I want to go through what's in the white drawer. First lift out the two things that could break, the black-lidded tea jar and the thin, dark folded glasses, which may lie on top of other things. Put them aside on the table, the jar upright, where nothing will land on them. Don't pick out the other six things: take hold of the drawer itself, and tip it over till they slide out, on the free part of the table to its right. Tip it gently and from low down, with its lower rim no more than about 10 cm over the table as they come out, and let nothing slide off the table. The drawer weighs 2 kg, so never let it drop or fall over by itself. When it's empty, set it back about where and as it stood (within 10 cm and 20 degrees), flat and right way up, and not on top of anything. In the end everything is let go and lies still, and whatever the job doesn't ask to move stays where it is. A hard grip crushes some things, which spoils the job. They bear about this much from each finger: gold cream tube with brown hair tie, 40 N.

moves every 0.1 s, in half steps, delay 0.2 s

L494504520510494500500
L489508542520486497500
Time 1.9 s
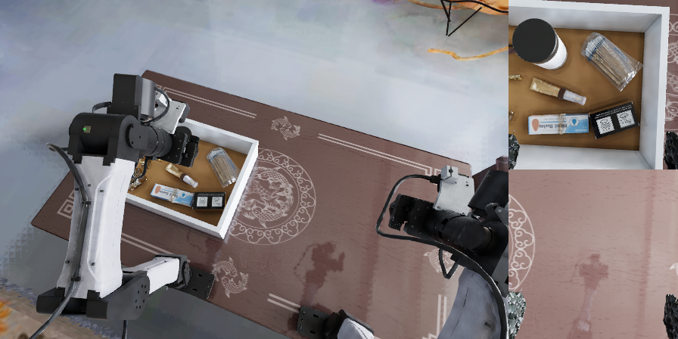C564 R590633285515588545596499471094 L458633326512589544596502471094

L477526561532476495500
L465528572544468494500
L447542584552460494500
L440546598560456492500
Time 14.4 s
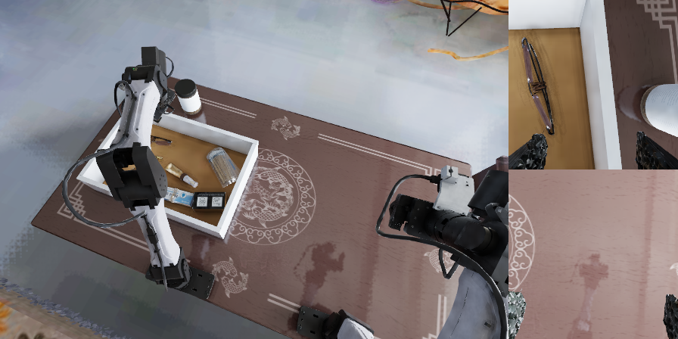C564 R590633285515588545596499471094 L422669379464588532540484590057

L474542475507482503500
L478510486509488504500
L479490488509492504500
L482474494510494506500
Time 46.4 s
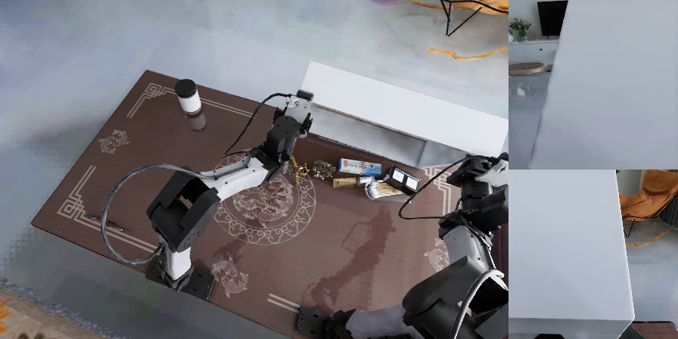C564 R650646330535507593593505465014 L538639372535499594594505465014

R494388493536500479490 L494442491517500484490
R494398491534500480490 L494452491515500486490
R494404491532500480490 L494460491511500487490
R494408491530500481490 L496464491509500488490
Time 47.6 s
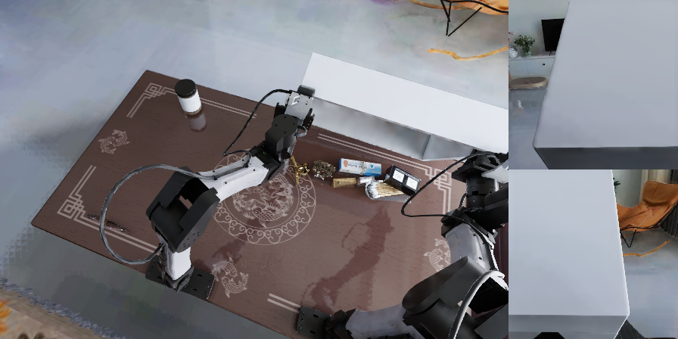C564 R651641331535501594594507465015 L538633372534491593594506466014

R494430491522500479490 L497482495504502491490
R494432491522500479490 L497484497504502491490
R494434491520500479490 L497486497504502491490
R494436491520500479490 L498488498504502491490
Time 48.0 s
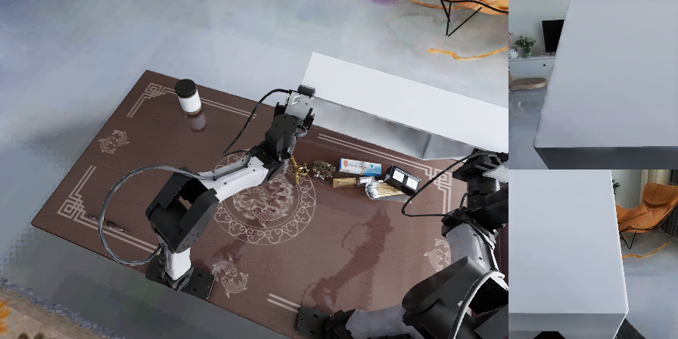C564 R651640331535500594594507465015 L538632371534491593594506466014

R494440493520500479490 L498490498502502491490
R494444493518500479490 L498492498502502491490
R497446495518500479490 L500494498503502493490
R495448495518500479490 L498494498503502493490
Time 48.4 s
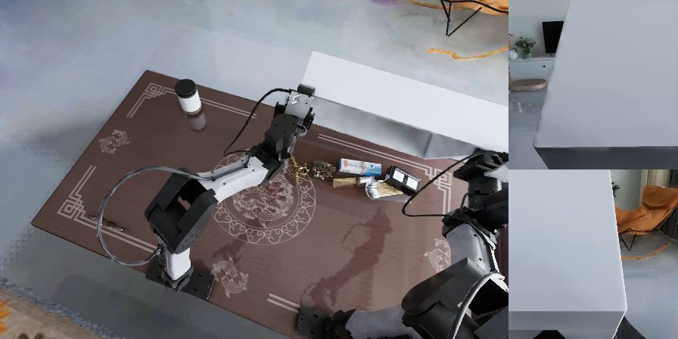C564 R650638331535499594593507465015 L538631371534490593594505466014

R495448495518500481490 L498492498503500493490
R495448495518500481490 L500492498505500493490
R495448495518500481490 L500490498505500493490
R495450495518500481490 L498490500505500493490
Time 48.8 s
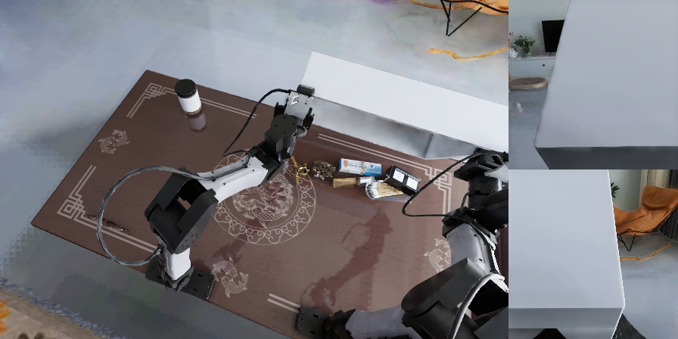C564 R650638331535499594593507465015 L538632371534490593594504466014

R498448498511500485490 L500488502500502498490
R498448500506500488490 L501486506492502502490
R499426504500500492490 L502464508487502505490
R500410508495500495490 L503440512484502510490
R489388507488502494490 L492404512483502514490
R476370503485502495490 L479382509481504515490
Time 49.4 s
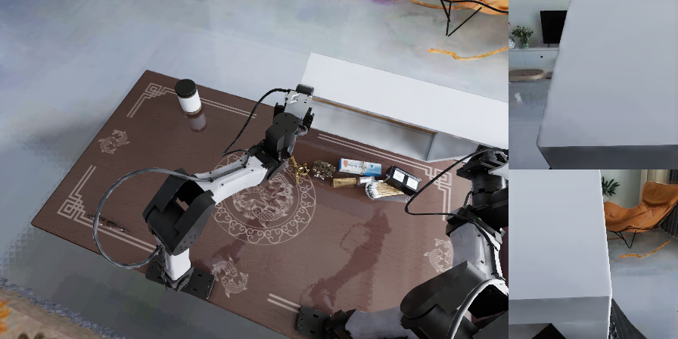C564 R651635331535502594593509465016 L538632371535497594594502465014

R447380494481502496490 L451394499475504516490
R424406489475500498490 L428418490471504517490
R412456485469500501490 L414462481466504520490
R413500487462498505490 L411500477458502524490
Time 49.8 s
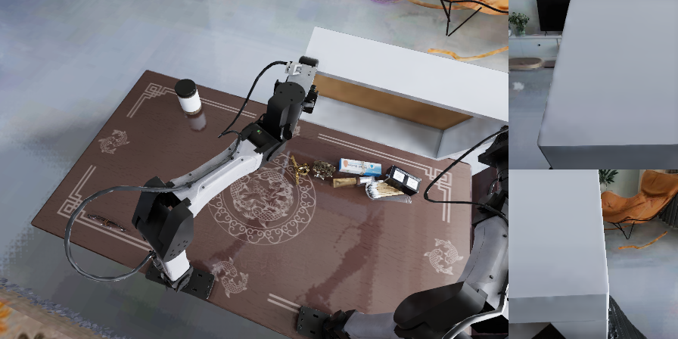C564 R647617330536511593593508463016 L535615372536505593593501464014

R404534485451498509490 L402532473449504528490
R395550481443498513490 L390546468440504532490
R380550478443496513490 L376546461439504530490
R373540474445496513490 L366534453443506529490
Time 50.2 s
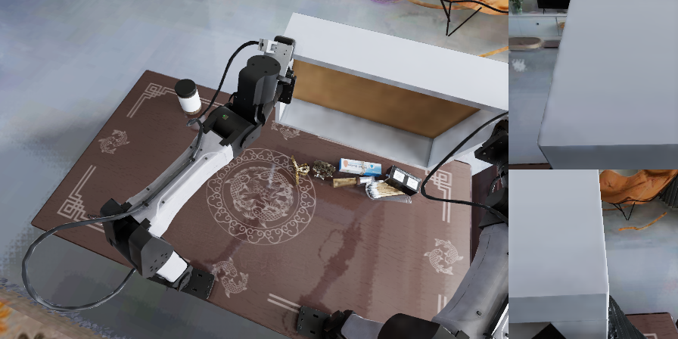C564 R631609325537527589592507460016 L520608368536522590593500463014

R369534475453494509490 L363528447449504526490
R372532478457492508490 L361522448452504525490
R375542483459492507490 L361530450454504525490
R376552489457490508490 L363544449452504523490
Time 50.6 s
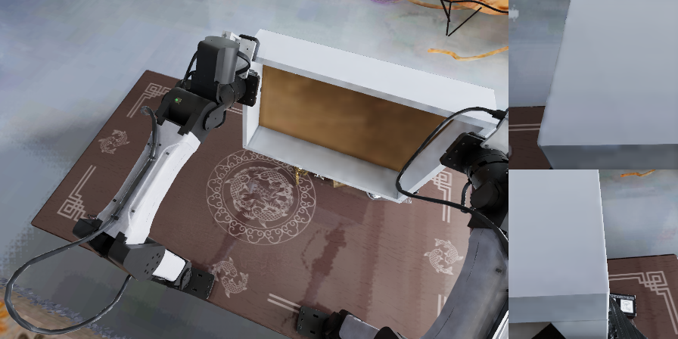C564 R610612317534553577590505457016 L499612363535549580592499461014

R377568491453488509490 L364560451448504524490
R379582491449488510490 L364576451444504525490
R380596495445488511490 L367592459440502526490
R384612502441488511490 L370614468436502525490
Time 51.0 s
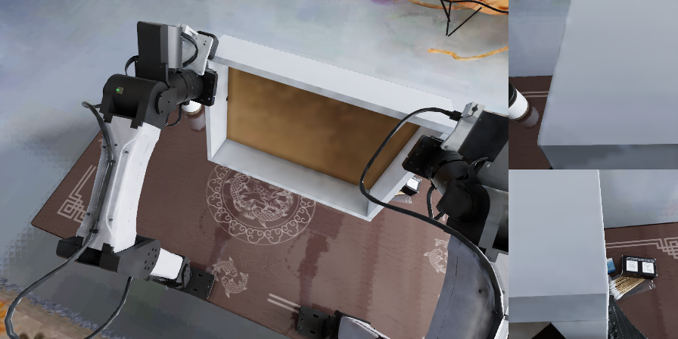C564 R588611312530565570590505457016 L477610357531561573592500461014

R388632513439486510490 L377638483432502526490
R390650523435486511490 L380660495428502525490
R405652524436484508490 L395662499429500522490
R417642521442484505490 L409654496433498520490
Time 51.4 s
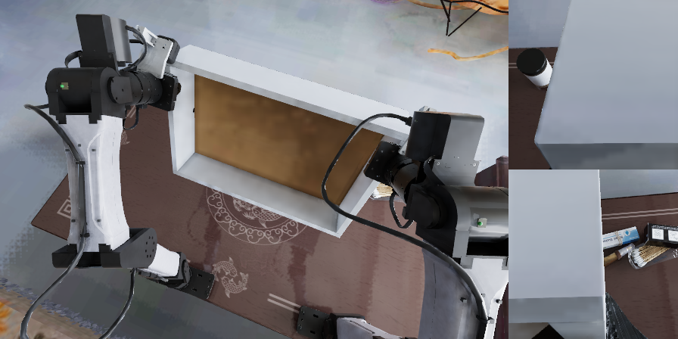C564 R569614308523575562591507459016 L458612352525571566593502463014

R440618516451482499490 L431630493442498515490
R452602513458480497490 L445610492449496512490
R465590510462480494490 L457598491453496511490
R470588511462480494490 L463596490455496510490
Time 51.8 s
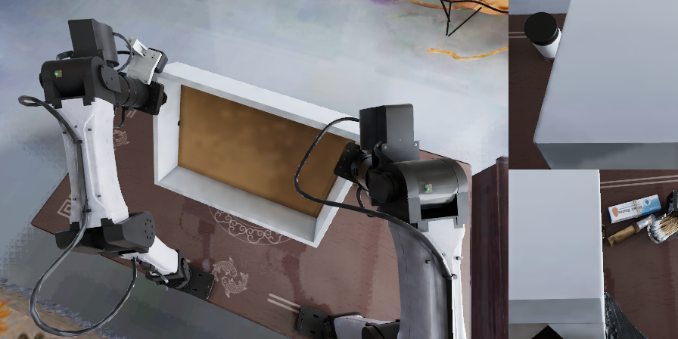C564 R559623310518583553591507458016 L448621354521579557593502463014

R472588511462480494490 L465596490455496510490
R474588510462480494490 L465596490455496510490
R474588510462480494490 L465596490455496510490
R474588510462480494490 L465596490455496510490
R475584508464480494490 L466592487455496510490
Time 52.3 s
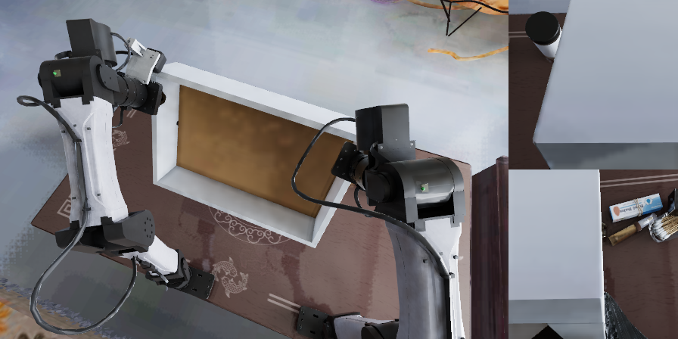C564 R558624310518583552591507458016 L447622354521579557593502463014

R482574502468480493490 L473580482459496509490
R492556492473482492490 L484562475464496506490
R501534487481484490490 L492542467472496502490
R505516487487486489490 L498524466480496501490
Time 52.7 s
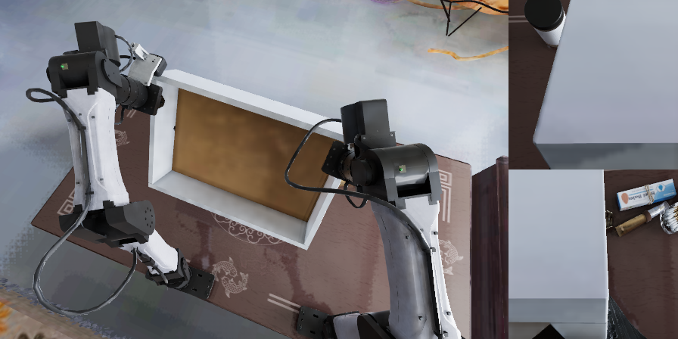C564 R555631312515588545591505460015 L444629357518585550593502463014

R509506488491490490490 L501516469483496498490
R508504490494492491490 L502514475487498497490
R508504492494494493490 L503512479489498496490
R509502494496496493490 L505510485491498496490
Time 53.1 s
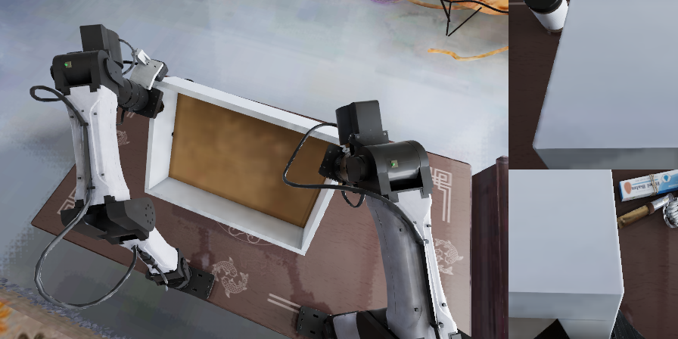C564 R554634312514590541593503463014 L442632355516588545593502464014

R507502494497498495490 L506508490493500495490
R507502494 L507504494
R507502496 L510502498
R507502496 L510502500
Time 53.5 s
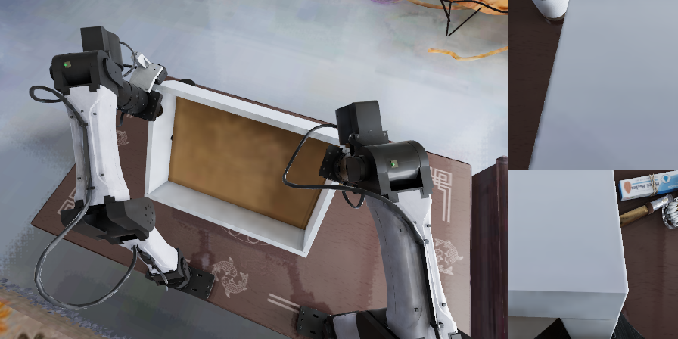C564 R554634311514590541594501465014 L442633353514590541594501465014

R507502496 L508500500
R495504495499504496504 L498504500503506495504
R485508495502508498500 L486506501505508497500
R458518489502510498500 L458514495506510499500
